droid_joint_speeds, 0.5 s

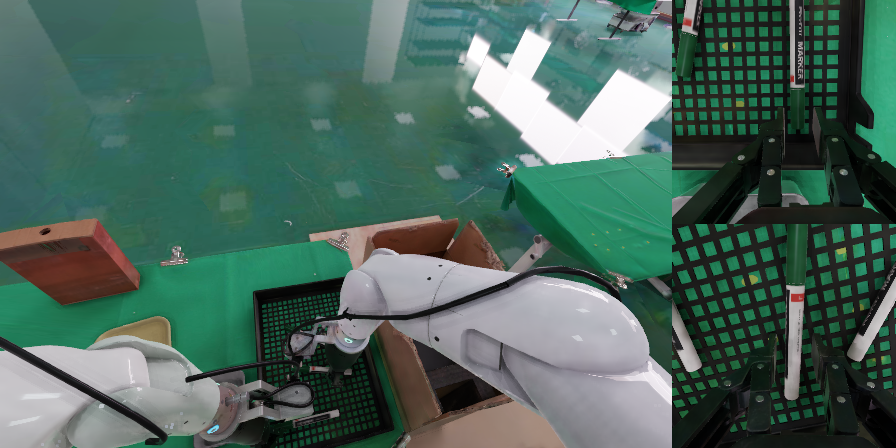R joints 88 -76 -98 46 -98 -58 48, 410 -138 21, 3 9 -100, 97 -23 0, 29. L joints -90 79 107 -77 104 48 -70, 319 -14 54, 0 -28 -96, -100 -3 1, 23. Camera 221 -57 778, 63 -18 -75, -19 -98 7

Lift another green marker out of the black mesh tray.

[-0.01, 0.00, 0.00, -0.01, 0.00, 0.02, -0.01, 1.00, -0.21, -0.07, -0.17, 0.02, -0.38, 0.31, 0.56, 0.67]
